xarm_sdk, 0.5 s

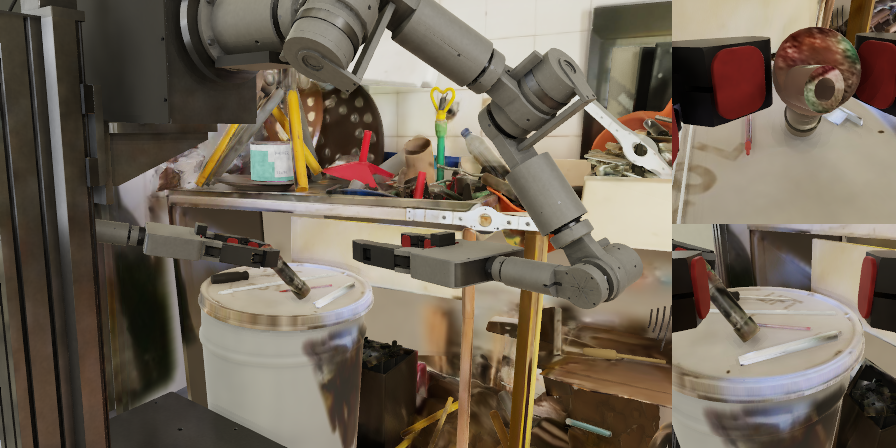R 351 -257 -37, 32 95 -6, 95 -32 0, 106. L 317 37 -92, 82 -53 -20, -54 -84 -2, 17. Camera -597 -862 218, 78 60 -18, 61 -79 1
right.set_servo_cartesian([351.0, -257.4, -36.6, -179.1, -86.4, 70.4])
right.set_gripper_position(850)
left.set_servo_cartesian([316.6, 36.8, -91.7, -175.1, -78.3, -37.7])
left.set_gripper_position(136)

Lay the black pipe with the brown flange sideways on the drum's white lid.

right.set_servo_cartesian([351.8, -257.4, -39.1, -185.5, -86.1, 76.5])
left.set_servo_cartesian([288.1, 57.4, -151.7, -178.9, -70.6, -26.6])
left.set_gripper_position(54)
